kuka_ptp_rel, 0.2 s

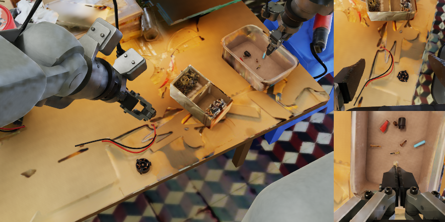R joints 58 53 -139 91 132 -23 0, 509 -333 87, 18 5 -98, 25 -97 0, 5. L joints -70 -48 121 -114 -90 20 18, 430 91 225, 16 -44 -88, -94 -34 0, 79. Camera 29 231 845, 48 -25 -84, -45 -89 0

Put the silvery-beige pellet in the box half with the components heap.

R: PTP_REL {A1 0.34, A2 0.68, A3 -0.76, A4 0.22, A5 0.43, A6 0.47, A7 -0.36}
R: GRIP(0.0)
L: PTP_REL {A1 -0.07, A2 -0.10, A3 0.09, A4 0.00, A5 -0.07, A6 -0.08, A7 0.00}
L: GRIP(80.3)
